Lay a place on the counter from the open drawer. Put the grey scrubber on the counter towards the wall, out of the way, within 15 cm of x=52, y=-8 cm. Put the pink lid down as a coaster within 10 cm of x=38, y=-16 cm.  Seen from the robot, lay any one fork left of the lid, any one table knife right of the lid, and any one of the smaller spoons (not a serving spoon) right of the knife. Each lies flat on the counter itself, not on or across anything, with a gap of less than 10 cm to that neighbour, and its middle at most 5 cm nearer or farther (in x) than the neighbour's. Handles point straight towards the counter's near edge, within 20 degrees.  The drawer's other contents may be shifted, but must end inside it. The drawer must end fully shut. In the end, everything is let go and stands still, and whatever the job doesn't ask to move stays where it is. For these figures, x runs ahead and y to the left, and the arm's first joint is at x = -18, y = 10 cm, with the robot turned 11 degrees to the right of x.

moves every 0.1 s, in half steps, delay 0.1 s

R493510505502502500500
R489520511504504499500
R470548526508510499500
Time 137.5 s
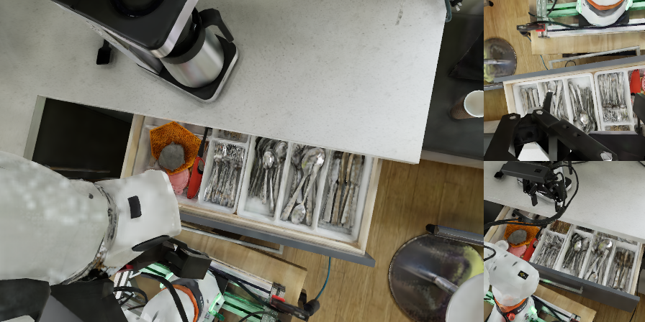C580 R460610228511595472409521536087e413554137

R452574542512516498500
R434606556519524494500
R423628564521528493500
R416640568523532493500
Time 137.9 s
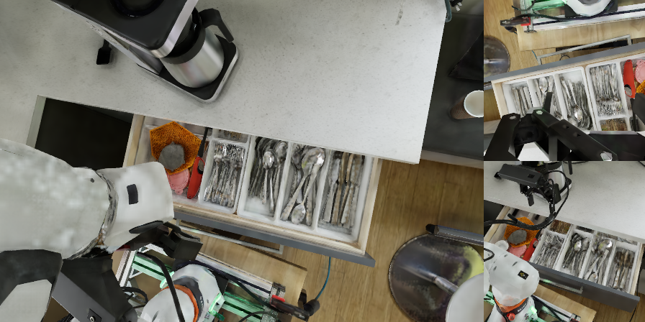C580 R453620235510597477412520543087e412554138

R416644568525534493500
R416642568525534493500
R418642568525534493500
R418640568525534493500
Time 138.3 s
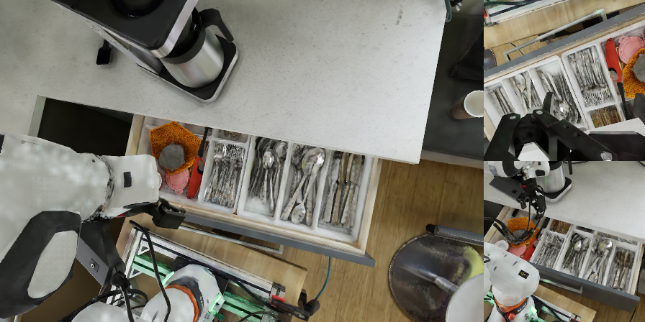C580 R440640246511599487420516558087e410554139

R418640568525536495500
R418640570525536495500
R416642570523536497500
R414642571523534497500
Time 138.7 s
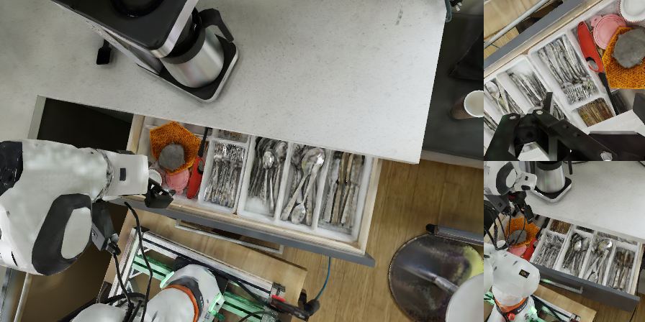C580 R428660257513599499431510572087e410550148

R414644573522534499500
R420648570520534501500
R424652569518532502500
R438648558512524504500
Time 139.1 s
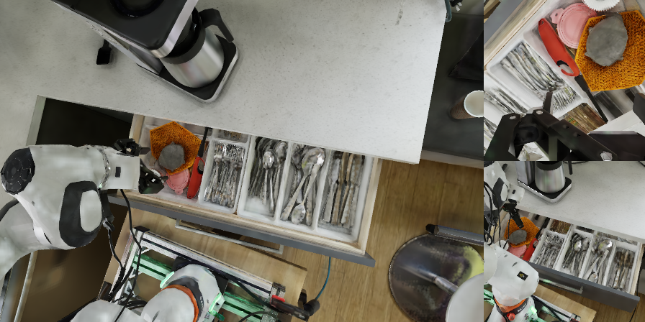C580 R417680267519598509443503582087e410545167

R438642554509520509500e511516719
R445624551508516513500e480534679
R451616548508512513500e450548651
R463604537509508509500e437552623
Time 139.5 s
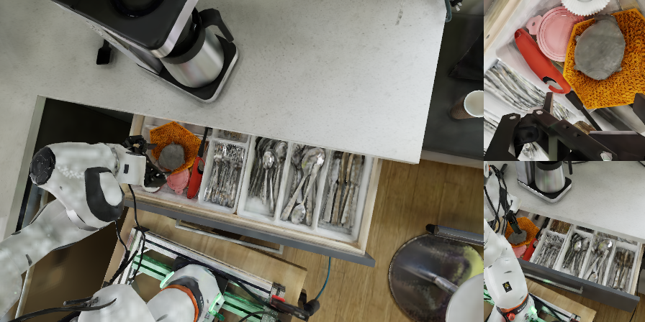C580 R412695271520597510449501586087e411545190

R473602525505508505500e433554608
R482590514504506503500e439548591
R493576507502506500500e446542571
R499556506e459534553
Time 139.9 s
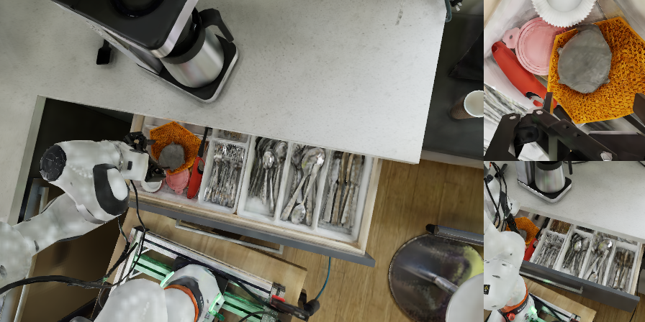C580 R408703274517598513451497587087e407548199

R505534509
R504516515
R502506516
R500504516
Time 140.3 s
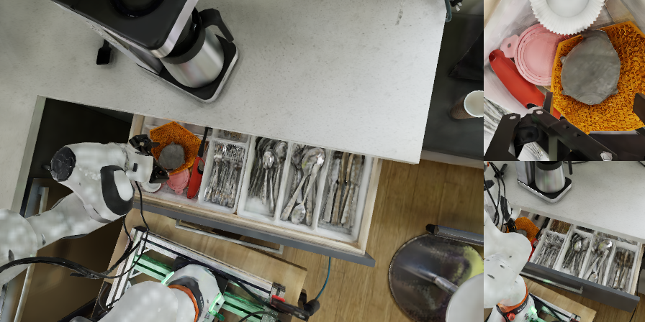C580 R408708273518598511452498588087e404551204

R502502514
R503502510
R503502508
R501502504
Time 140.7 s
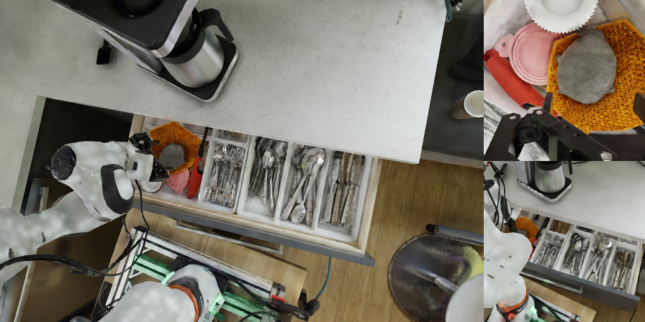C580 R408708275518598513453497588087e403551205

hold
hold
hold
hold
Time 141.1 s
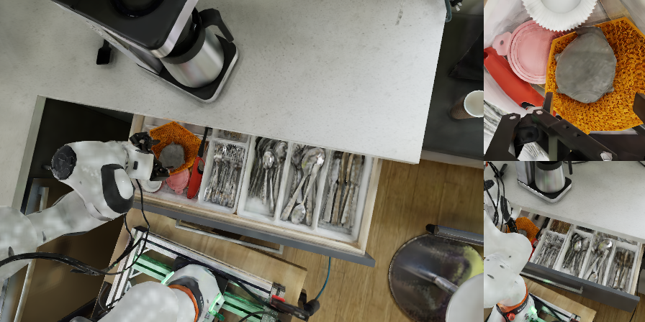C580 R408709275518597513452497588087e402552206

hold
R498512498504498503500
R497524496507498505500
R495546489513496508500
R500562484517496508500
R504560482513496506500
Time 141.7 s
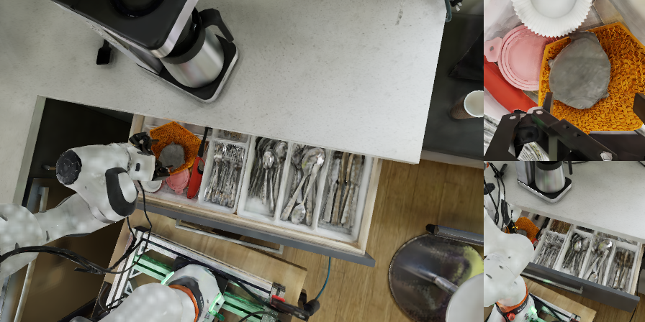C580 R406712276514597518451491587087e401554209

R508552485510498503500
R507540491
R504532497
R500522502
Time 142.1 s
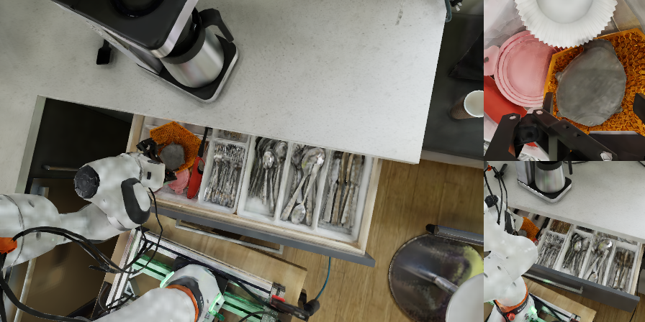C580 R408719274513596523450486585087e398559217

R495516507500502502500
R492510513498502500500
R490506515496504499500
R491508509490504497500
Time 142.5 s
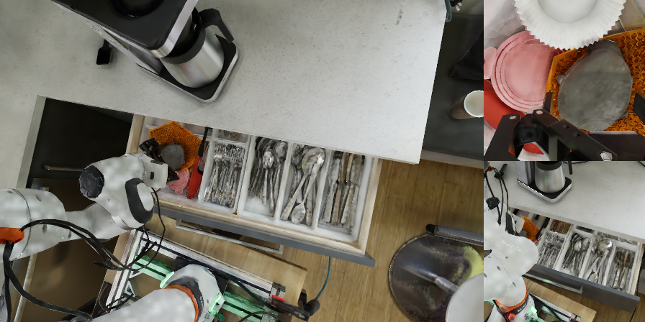C580 R408722275513596523450486585087e398562220

R494510503483506494500
R496512499481506491500
R498510500483506492500
R502506498489506492500e506498503
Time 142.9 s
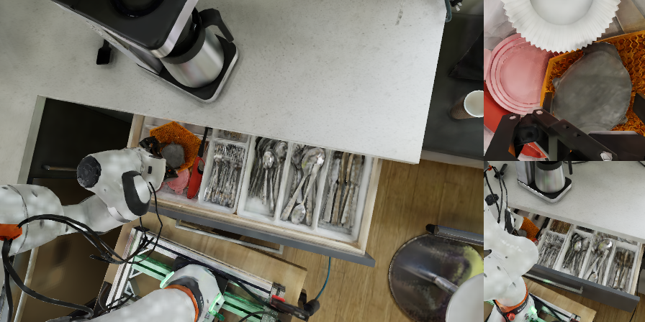C580 R407723276515597517450493586087e397562220

R504504497493504495500e506498503
R505502495497504496500
R507500495496506497500
R504500497496504497500
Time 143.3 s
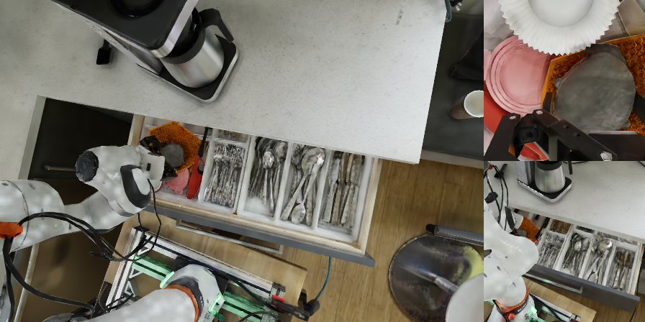C580 R407724276516598514450496587087e398562221

R504498497496504497500
R504498497496504497489
R504498497496504497489
R504498497498504498491
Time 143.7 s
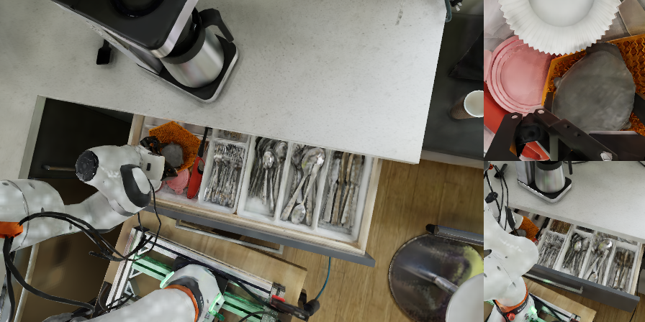C580 R407724275517598514451496587085e398562221

R503498496498504498492
R503498496498502498492
R503498496
R501498496
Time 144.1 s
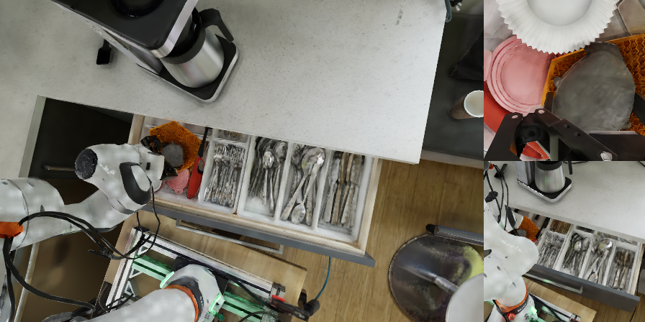C580 R408724276518598513452497588085e398562221

R501498496
hold
R502492498
R504484499
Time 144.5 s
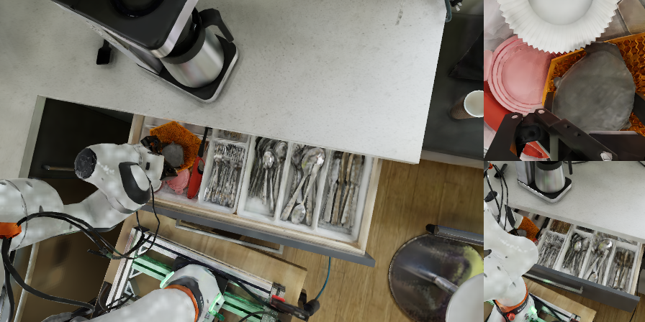C580 R408724275519597513452498588085e398562220

R506470501
R506458501
R504442501
R502434498
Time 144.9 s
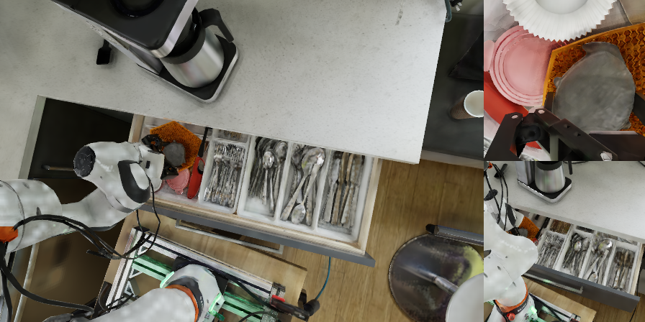C580 R410722276520597512453499588085e398561219

R501440496501498506490
R497450494499498506490
R495468491499496506490
R493480491499496506490
